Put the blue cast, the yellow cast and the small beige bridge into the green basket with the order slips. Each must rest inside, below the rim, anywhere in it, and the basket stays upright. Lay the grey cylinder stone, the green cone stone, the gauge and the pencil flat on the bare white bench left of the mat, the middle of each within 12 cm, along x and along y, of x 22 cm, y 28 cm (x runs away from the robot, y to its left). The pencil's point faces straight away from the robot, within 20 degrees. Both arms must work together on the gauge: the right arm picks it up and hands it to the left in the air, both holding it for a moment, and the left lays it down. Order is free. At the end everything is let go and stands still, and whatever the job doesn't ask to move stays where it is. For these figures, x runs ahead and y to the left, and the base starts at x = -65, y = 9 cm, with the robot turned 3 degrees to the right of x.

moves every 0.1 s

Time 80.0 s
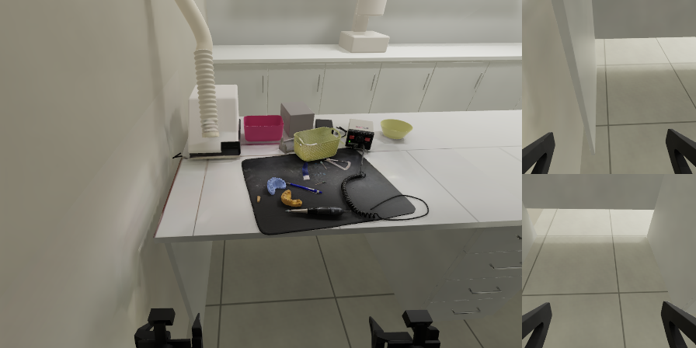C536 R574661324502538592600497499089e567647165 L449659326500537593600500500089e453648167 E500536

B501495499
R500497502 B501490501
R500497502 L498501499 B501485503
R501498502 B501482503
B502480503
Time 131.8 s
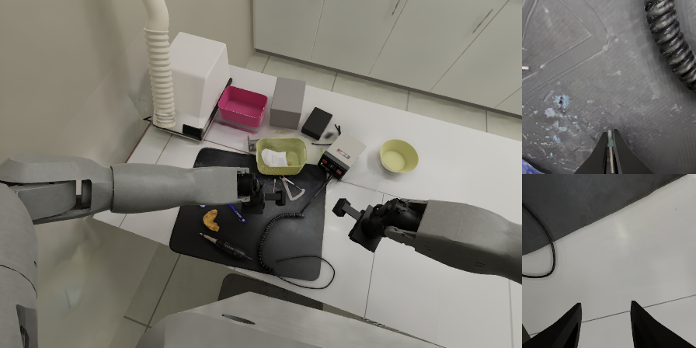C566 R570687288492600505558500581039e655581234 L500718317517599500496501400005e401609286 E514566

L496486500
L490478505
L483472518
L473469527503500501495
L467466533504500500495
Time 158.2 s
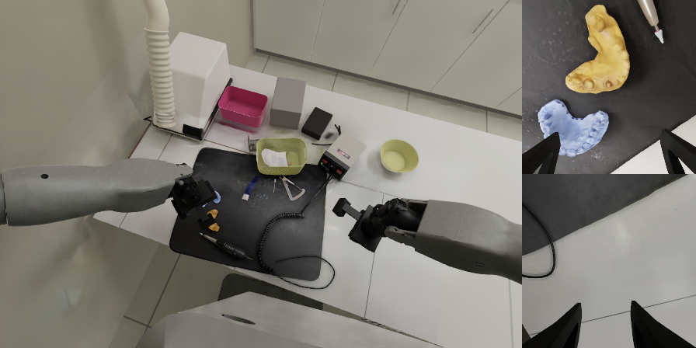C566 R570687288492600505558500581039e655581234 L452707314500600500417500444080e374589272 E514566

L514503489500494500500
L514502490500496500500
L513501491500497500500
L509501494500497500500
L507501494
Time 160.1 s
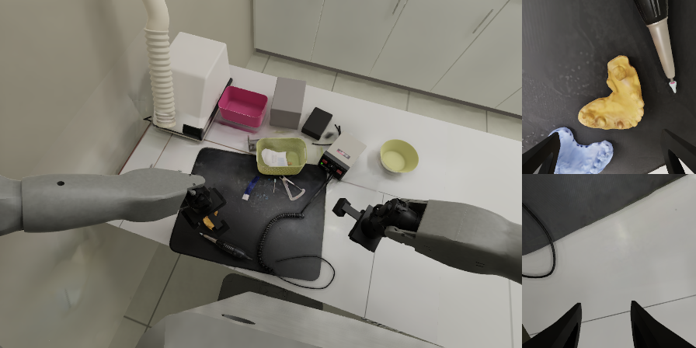C566 R570687288492600505558500581039e655581234 L459709308499600500424500435080e377594272 E514566

L502505499501496500500
L503505497500496500500
L501507496
L500507498500498500500
L500506499
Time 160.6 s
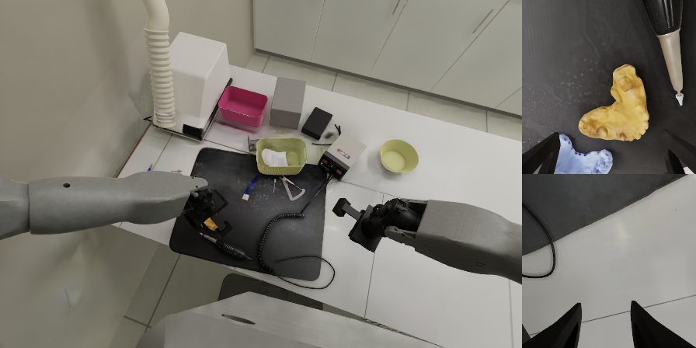C566 R570687288492600505558500581039e655581234 L460711307499600501427500432080e378596272 E514566

L500506498
L500507499
L500507499
L500507499
L500507499
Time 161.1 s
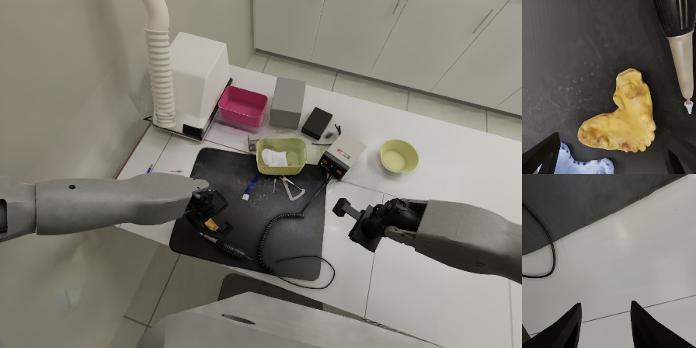C566 R570687288492600505558500581039e655581234 L460714308499600501428500431080e379598272 E514566

L500506499
L500506499
L500507499
L500507499
L500504498
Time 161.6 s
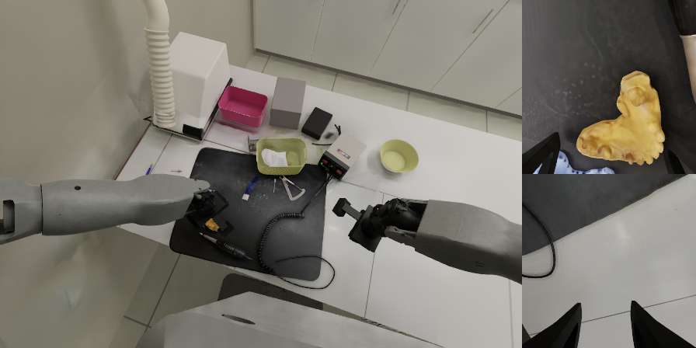C566 R570687288492600505558500581039e655581234 L460717308499600501428500430080e380599272 E514566

L500501498
hold
hold
hold
hold
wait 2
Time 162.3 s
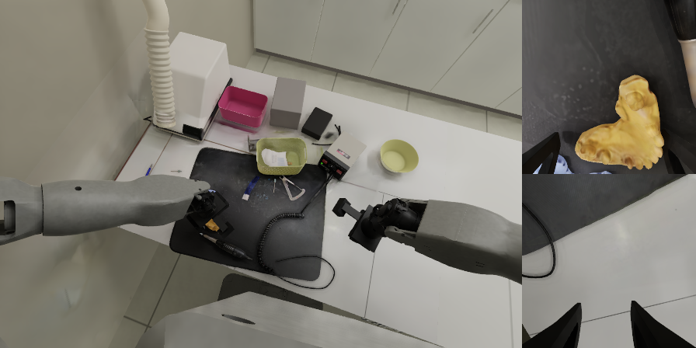C566 R570687288492600505558500581039e655581234 L461718308499600501428500431080e380599272 E514566

L500499500500499500460
L500499500500499500460
L500499500500500500460
L500499500500500500460
L500499501500500500460
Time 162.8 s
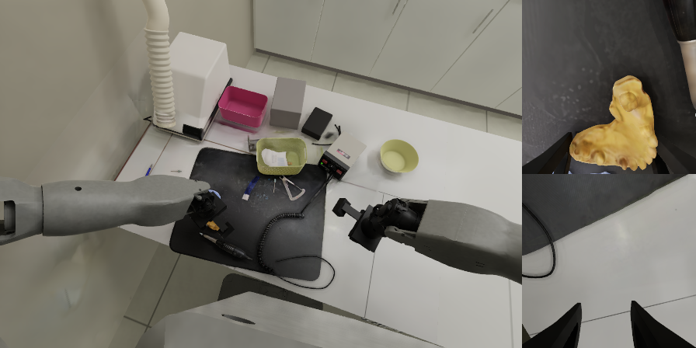C566 R570687288492600505558500581039e655581234 L461718308499600501428500431060e380599272 E514566

L500499501500500500460
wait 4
L500492501
L501484501
L506475505501502500490
L511468510501503499490
L520460520503505499490
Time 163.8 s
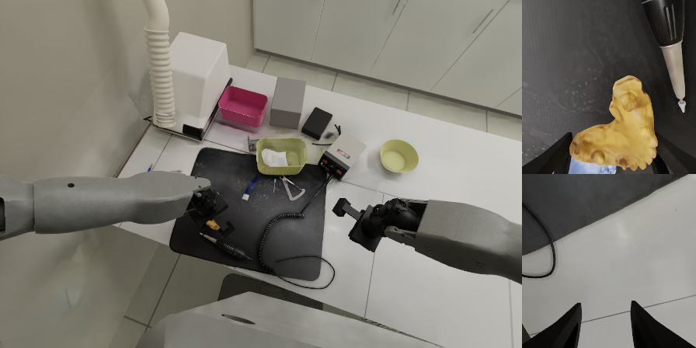C566 R570687288492600505558500581039e655581234 L463710308499600500426499433060e379597273 E514566

L525456525504507499490
L529463527505508498490
L529473525504508498490
L529478522503508498490
L521486514502506498490
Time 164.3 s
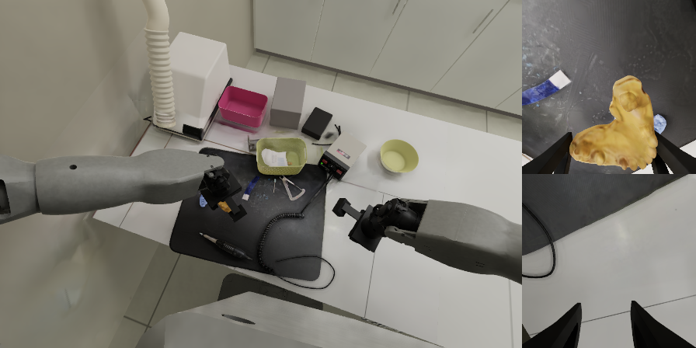C566 R570687288492600505558500581039e655581234 L474696318501600505419504442060e382595279 E514566

L520489516503506499490
L524489520503507499490
L530486526504508498490e518509512
L524489516503506498490e513508507
L522493514502506499490
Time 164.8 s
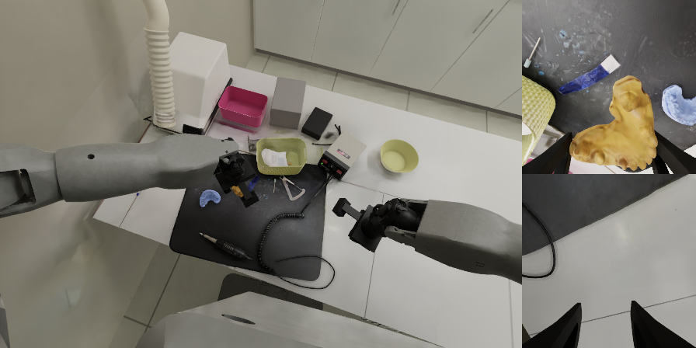C566 R570687288492600505558500581040e655581234 L485690329505599511413509452060e389598285 E514566

L524497515502508499490
L530495523503509498490
L525492517503506498490
L525492520503505498490
L527496521503507498490
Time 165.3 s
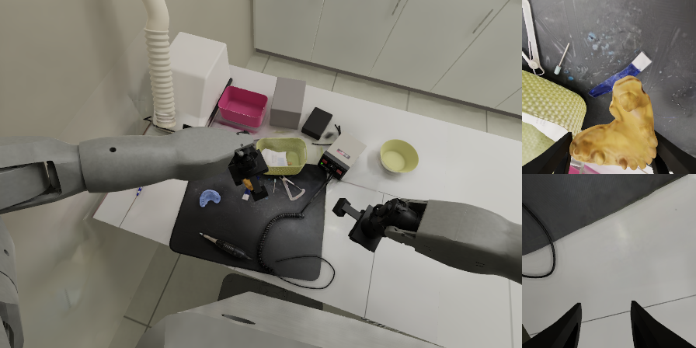C566 R570687288492600505558500581040e655581234 L495690336507599512408511462060e396601290 E514566

L531496526504509498490
L525494517503506498490
L524494516502506498490
L528496519502508498490
L530496527504509498490
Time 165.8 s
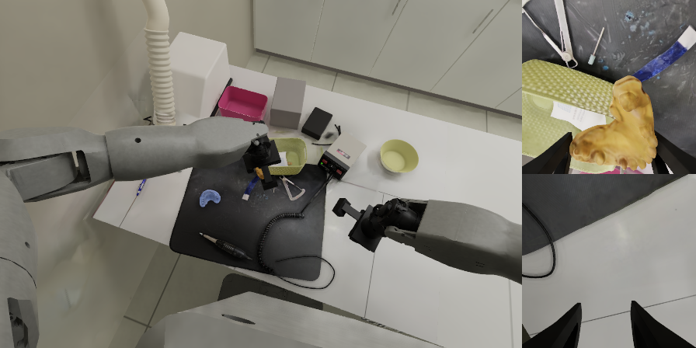C566 R570687288492600505558500581040e655581234 L506691346510598515404514475060e406603295 E514566

L524495517503506498490e518505507
L524494516502506498490e518505506
L528496519502507497490
L527499522503507498490
L523497514502506498490
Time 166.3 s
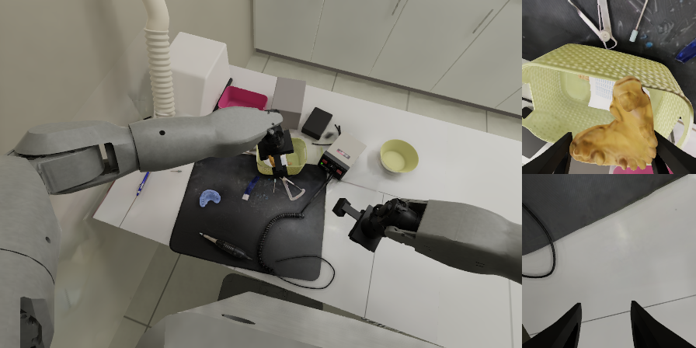C566 R570687288492600505558500581040e655581234 L517691355516597517403518486060e415605300 E514566

L520494513502505498490
L518495513502505498490
L516495514502504499490
L514495511501504499490
L513495508501503499490
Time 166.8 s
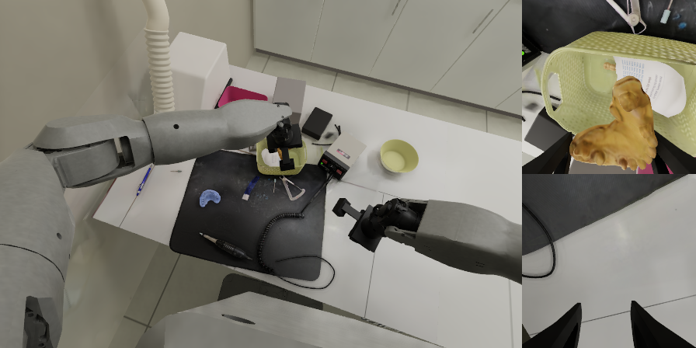C566 R570687288492600505558500581040e655581234 L524689361519597518402521493060e421605303 E514566

L511496507501503499490
L509496505501503499490
L509496505
L509496506501502499490
L509496506501503499490
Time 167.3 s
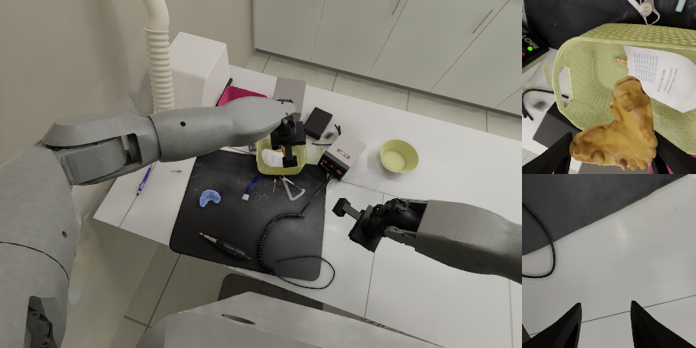C566 R570687288492600505558500581040e655581234 L527689363521596517403522496060e424605304 E514566

L507496504
L504496502
L503496501
L503496501
L502496501
L503496501
L502497501
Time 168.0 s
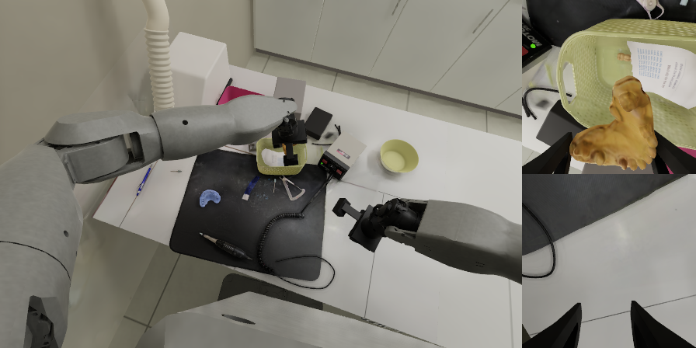C566 R570687288492600505558500581040e655581234 L528689364521596518403522497060e425605305 E514566

L502498500
hold
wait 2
L500502500
L501505499
L502506499
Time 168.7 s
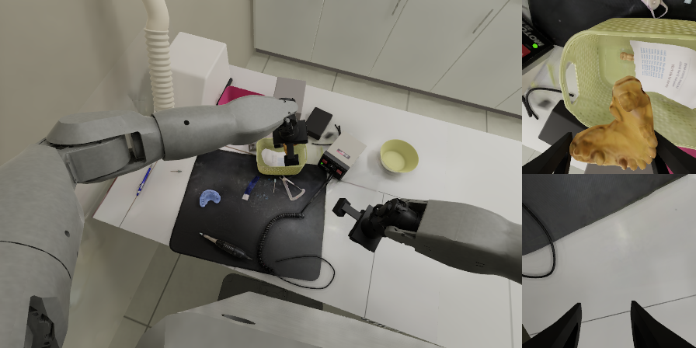C566 R570687288492600505558500581040e655581234 L529689364522596518403523498060e426605305 E514566

L501507498
L500507498
L500507498
L500508498
L500509498
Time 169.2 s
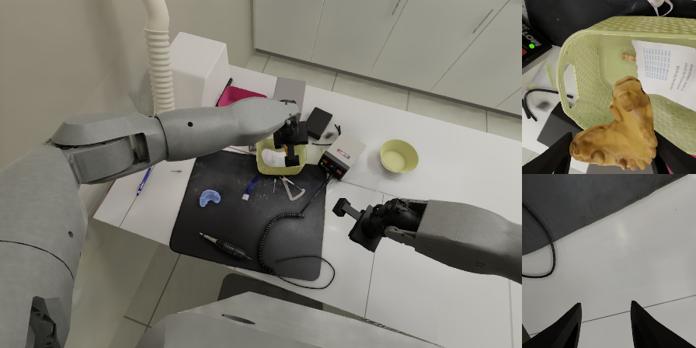C566 R570687288492600505558500581040e655581234 L530692365522596519403523498060e427606305 E514566

L500508497
L499508497
L499509498
L499508498
L499508497
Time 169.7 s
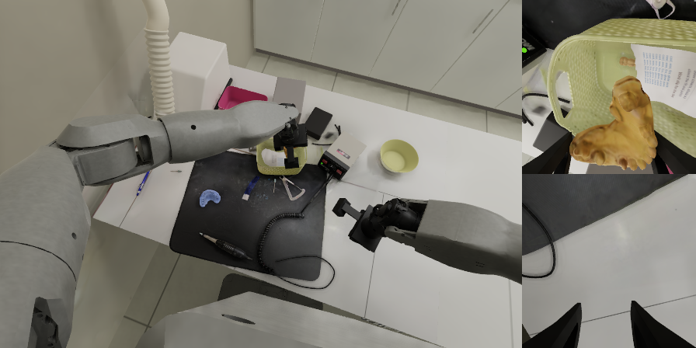C566 R570687288492600505558500581040e655581234 L530695365522596519403523498060e428607304 E514566

L500508497
L499508498
L499508498
L499509498
L499508497
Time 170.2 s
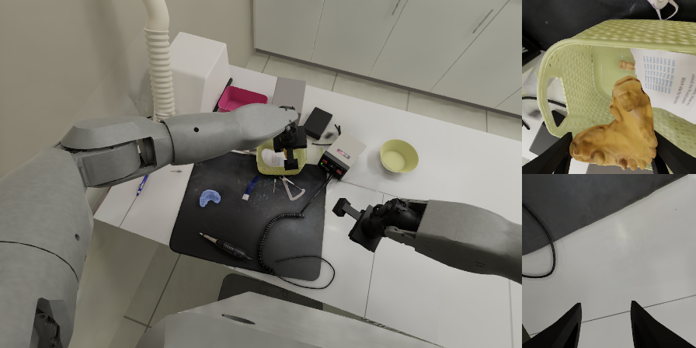C566 R570687288492600505558500581040e655581234 L530698365522596519403523498060e430608304 E514566

L499508497
L500509497
L499508498
L499508497
L499509497
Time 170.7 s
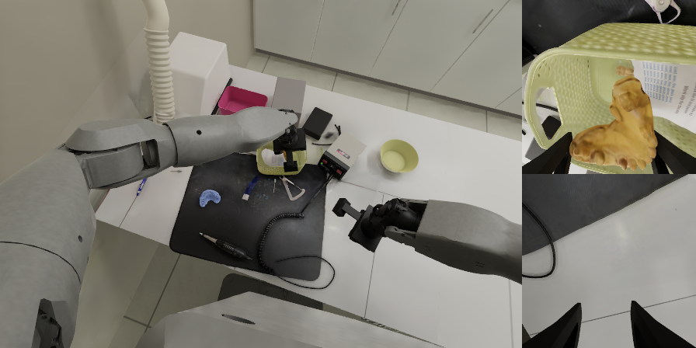C566 R570687288492600505558500581040e655581234 L530701365522596519403523498060e431609303 E514566

L499508497
L500509497
L500509498
L499508497
L499508497
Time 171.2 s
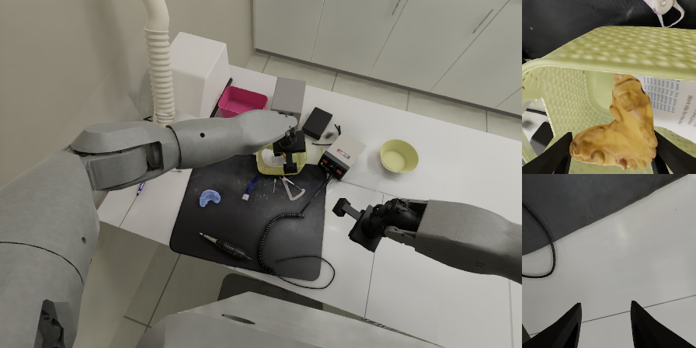C566 R570687288492600505558500581040e655581234 L530704365522596519403523498060e432610303 E514566

L499508497
L499508498
L500508497
L499509497
L499508497
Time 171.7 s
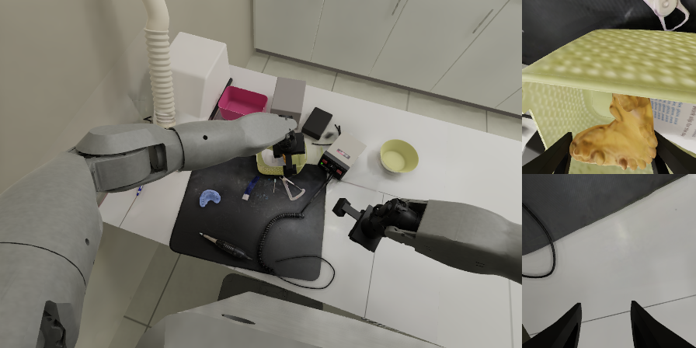C566 R570687288492600505558500581040e655581234 L530708365522596519403523498060e434611302 E514566

L499509497
L499509497
L499508497
L499508497
L499508497
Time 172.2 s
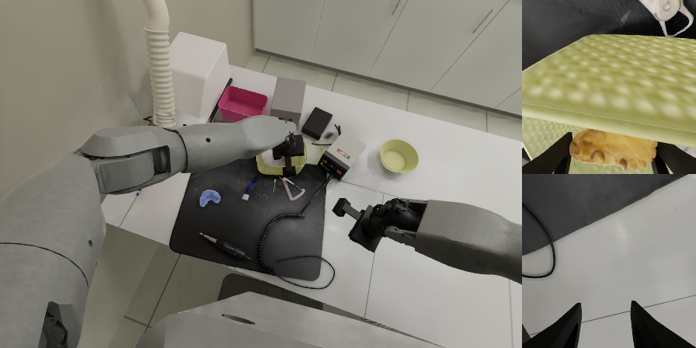C566 R570687288492600505558500581040e655581234 L530711365522596519403523498060e435612302 E514566

L499508497
L499506497
L498504497
L497504496
L497504496
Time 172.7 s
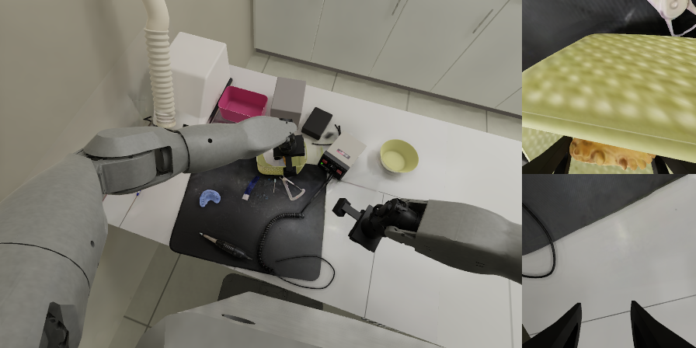C566 R570687288492600505558500581040e655581234 L530711366522596519403523498060e436613302 E514566

L497504496
L497504496
L497503497
L497503497
L498501499
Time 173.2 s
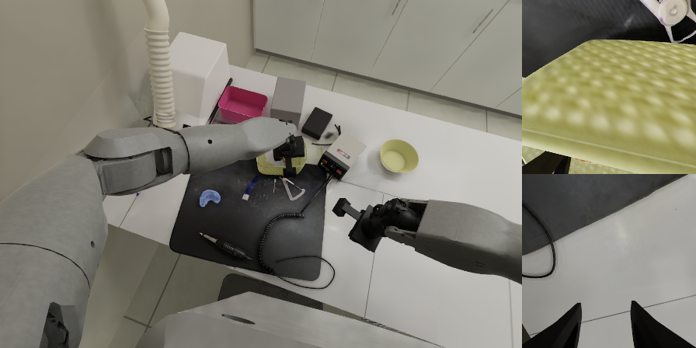C566 R570687288492600505558500581040e655581234 L531712365523596519403524498060e436613301 E514566

L500500500
hold
hold
hold
hold
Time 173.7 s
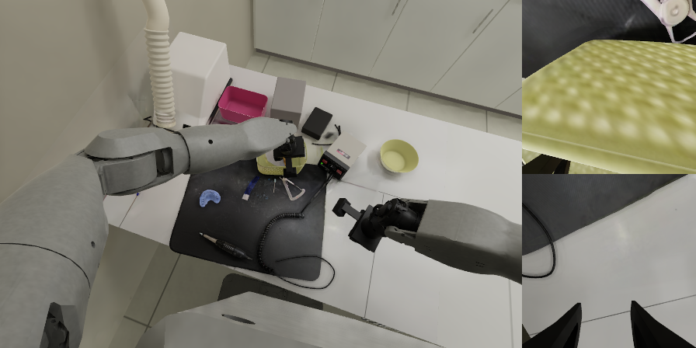C566 R570687288492600505558500581040e655581234 L531712365523596518403523498060e436613301 E514566

L499498500500500500514
L499498500500500500512
L500490500500500500511
L500484500
L500471503
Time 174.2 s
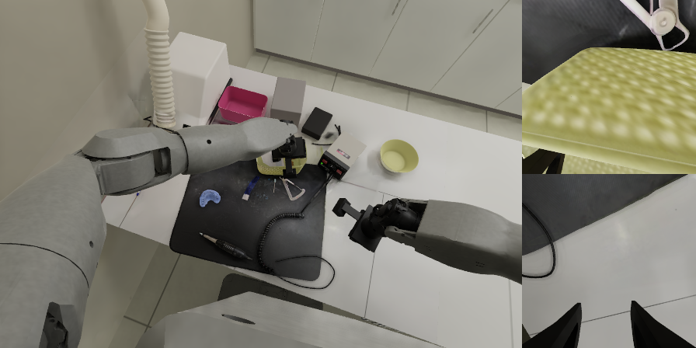C566 R570687288492600505558500581040e655581234 L530711362520596517402521498070e434612302 E514566

L502461504
L501449503502500499500
L499442501504500500500
L494447491505501502500
L490456482505501504500
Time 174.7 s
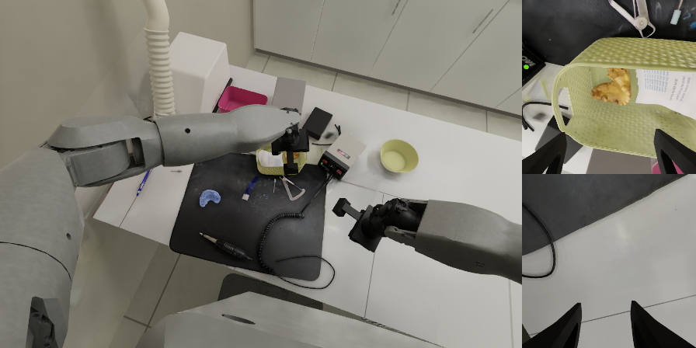C566 R570687288492600505558500581040e655581234 L527690358516597520401517500070e425606303 E514566

L489472475506502505500
L488484472506503506500
L491492478505502505500e489502492
L492502480504501504500e492506490
L491512476505501504500
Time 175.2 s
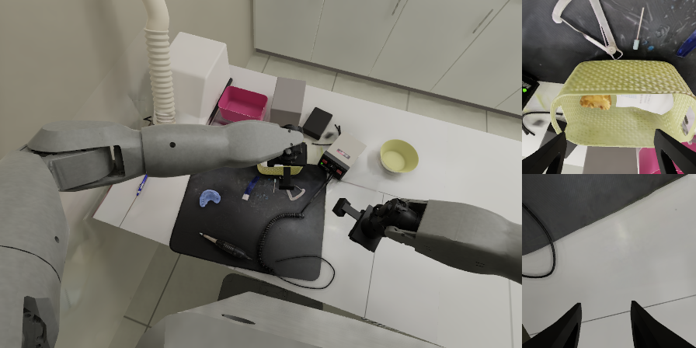C566 R570687288492600505558500581040e655581234 L522687346506596528400505505070e418606300 E514566

L491511479504502504500
L493518481503502503500
L496521487503501502500
L498522488503501502500
L501512494
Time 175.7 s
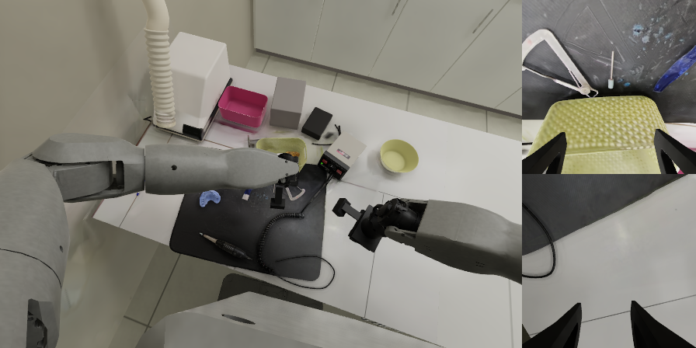C566 R570687288492600505558500581040e655581234 L516699336499595532400496508070e417610297 E514566

L504510495
L503510497502500499500
L502509499e503509492
L503508498e503509491
L502509494500500500500
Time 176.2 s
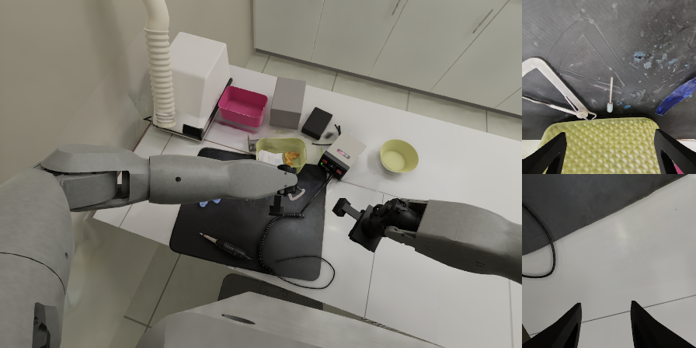C566 R570687288492600505558500581040e655581234 L515705334498594534400495508070e418613293 E514566

L503504499
L506501501
L505502501
L503503501501500499500
L503502501
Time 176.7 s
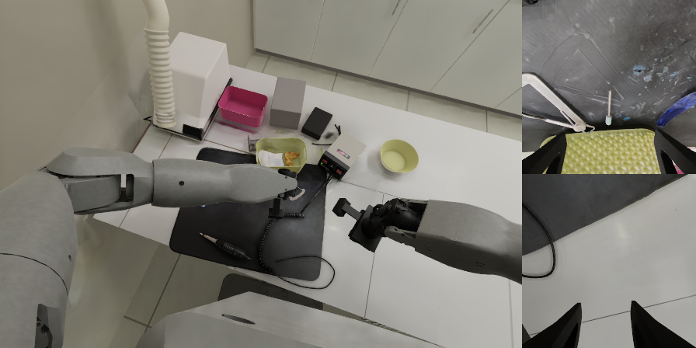C566 R570687288492600505558500581040e655581234 L515709333497594534401494509070e419615292 E514566

L505499501
L505497502e501503496
L505496503e501502497
L504497500
L505495503
